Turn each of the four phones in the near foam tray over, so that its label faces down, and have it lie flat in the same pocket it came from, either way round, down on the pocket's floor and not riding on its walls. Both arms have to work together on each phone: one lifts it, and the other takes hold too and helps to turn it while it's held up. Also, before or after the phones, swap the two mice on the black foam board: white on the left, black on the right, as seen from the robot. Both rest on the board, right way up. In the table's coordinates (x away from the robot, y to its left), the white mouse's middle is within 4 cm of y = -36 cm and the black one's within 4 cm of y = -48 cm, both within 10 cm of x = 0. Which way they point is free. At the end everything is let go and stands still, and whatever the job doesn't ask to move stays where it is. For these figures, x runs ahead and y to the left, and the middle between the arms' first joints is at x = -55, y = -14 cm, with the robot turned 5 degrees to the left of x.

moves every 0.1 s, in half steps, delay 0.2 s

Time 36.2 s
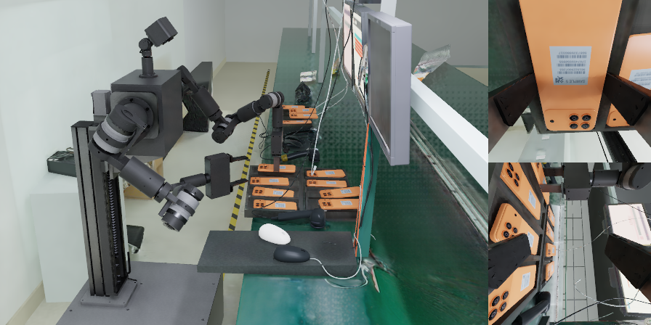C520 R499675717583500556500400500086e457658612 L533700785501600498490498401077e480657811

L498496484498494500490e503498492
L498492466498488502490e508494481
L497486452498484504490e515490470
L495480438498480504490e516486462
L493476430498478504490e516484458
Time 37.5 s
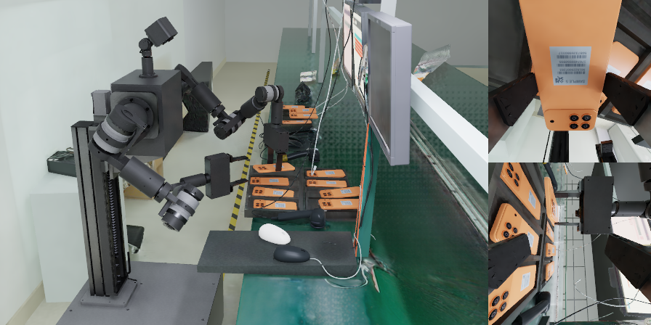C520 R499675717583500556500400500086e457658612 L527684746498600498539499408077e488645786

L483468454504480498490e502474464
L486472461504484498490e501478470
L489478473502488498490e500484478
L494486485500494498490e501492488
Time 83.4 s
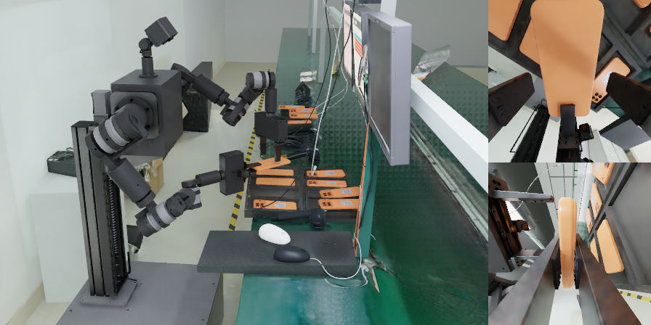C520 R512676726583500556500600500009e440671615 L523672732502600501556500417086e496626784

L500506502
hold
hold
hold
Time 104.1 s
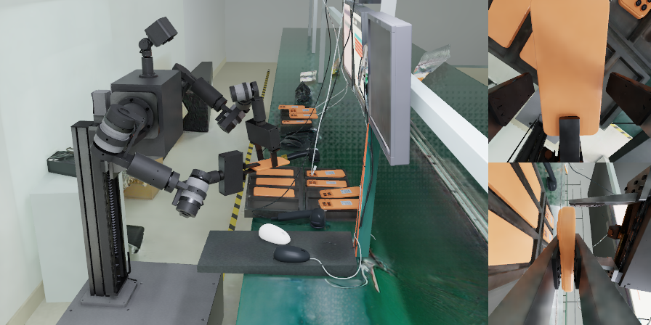C520 R511676725582500557500400500009e463649621 L520676732518598513556501417086e493632778

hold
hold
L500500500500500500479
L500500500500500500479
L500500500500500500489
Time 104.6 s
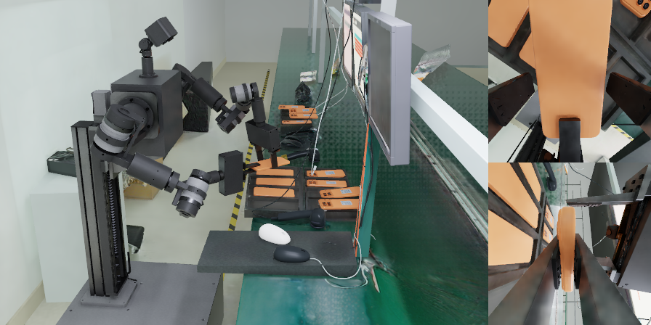C520 R511676725582500557500400500009e463649621 L521676731518598513556501417077e493633778

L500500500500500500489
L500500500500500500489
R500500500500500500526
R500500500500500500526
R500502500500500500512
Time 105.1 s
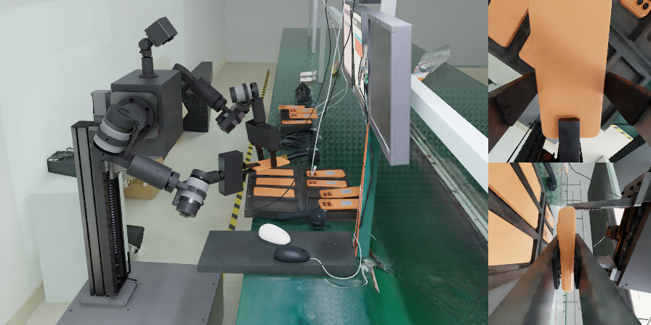C520 R511676725582500557500400500022e463649621 L521676731518598513556501417077e493633778

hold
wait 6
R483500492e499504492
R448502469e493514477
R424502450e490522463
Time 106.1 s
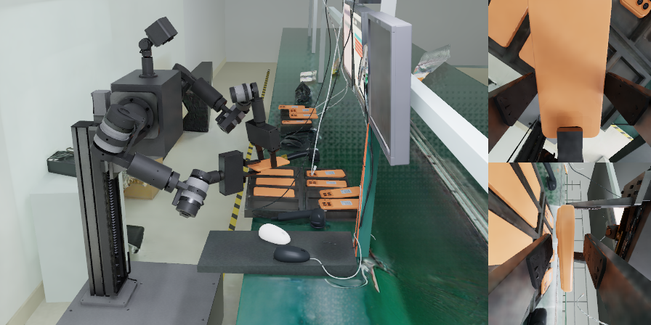C520 R510675725583500556500400500034e462650620 L521676731518598513556501417077e493633778

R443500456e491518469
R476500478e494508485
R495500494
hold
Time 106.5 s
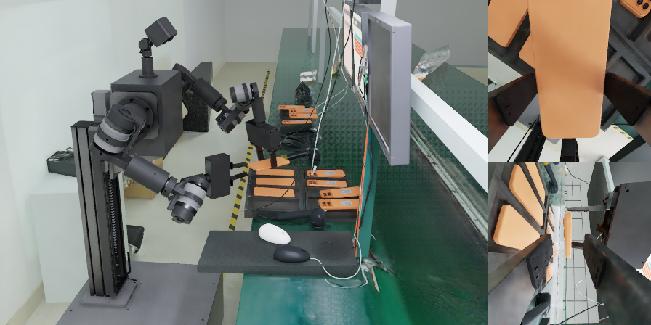C520 R499676717583500556500400500034e461653616 L521676731518598513556501417077e493633778

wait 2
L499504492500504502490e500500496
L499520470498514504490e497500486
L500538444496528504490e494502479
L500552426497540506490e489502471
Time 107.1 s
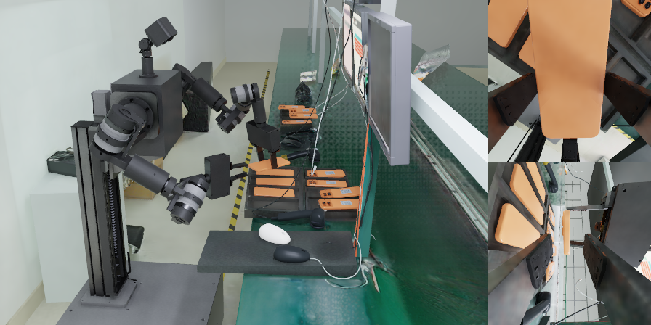C520 R499676717583500556500400500034e461653615 L521678729517598512553501415077e492633777

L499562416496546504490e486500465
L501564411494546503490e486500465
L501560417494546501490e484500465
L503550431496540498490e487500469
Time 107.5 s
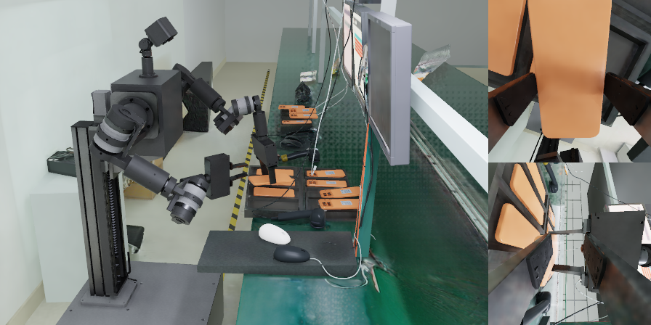C520 R499676717583500556500400500034e461653615 L522690712516599504522500403077e490633771

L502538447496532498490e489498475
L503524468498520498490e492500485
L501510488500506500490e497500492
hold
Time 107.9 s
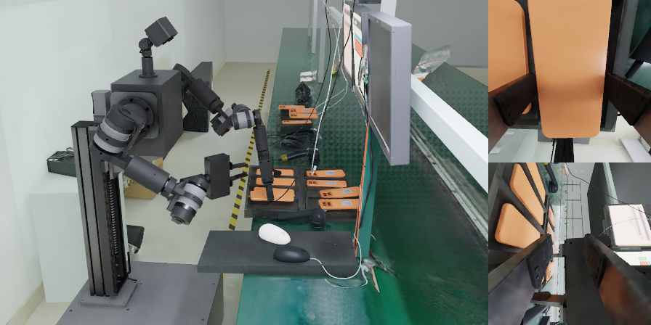C520 R499676717583500556500400500034e461653615 L522699701517599497498497400077e488633766

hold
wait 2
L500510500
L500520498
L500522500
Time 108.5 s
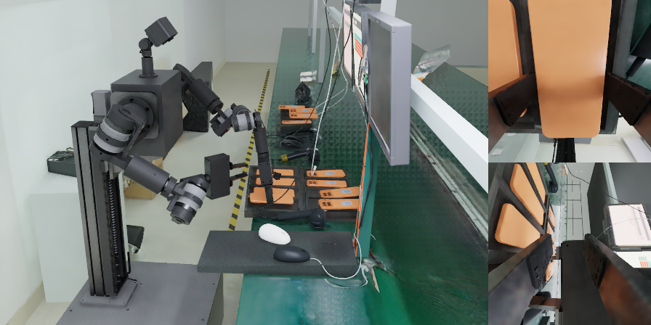C520 R499676717583500556500400500034e461653615 L523700701517599497498498400077e487633765

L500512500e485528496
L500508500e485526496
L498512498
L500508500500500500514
